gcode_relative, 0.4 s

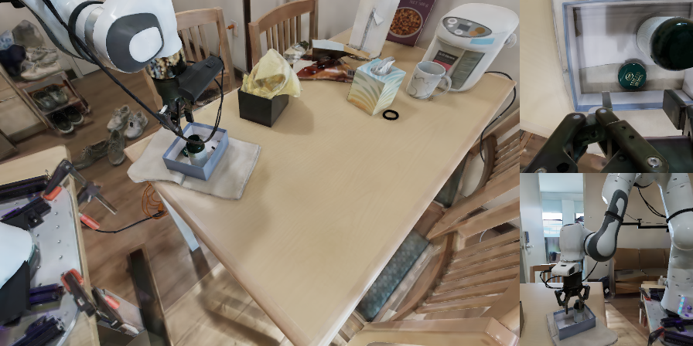R 454 146 111, 1 2 -100, -77 -63 -2, 54. Camera 358 -421 581, 32 54 -78, 86 -51 0

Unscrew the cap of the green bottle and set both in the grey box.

G91 G1 X0.3 Y-0.5 Z30.1 A0.1 B0.2 C0.4 S54.3
